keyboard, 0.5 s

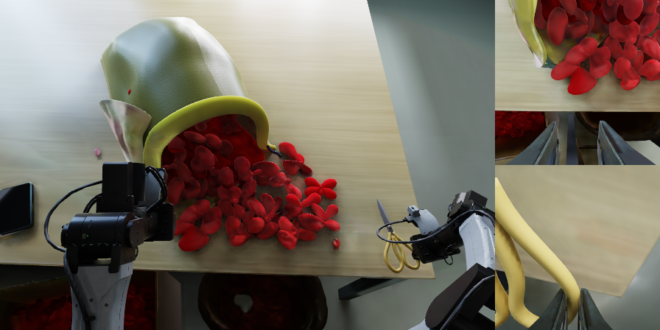R 466 848 192, -5 100 -6, 97 6 22, 12. L -176 618 212, 4 91 40, 100 -5 0, 31. Camera 916, 1 88 48, 100 -1 0

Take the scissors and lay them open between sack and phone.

R> a52 r22 w1 i1 q3 j2 x12 L> d21 f8 s11 k2 q3 l1 x1
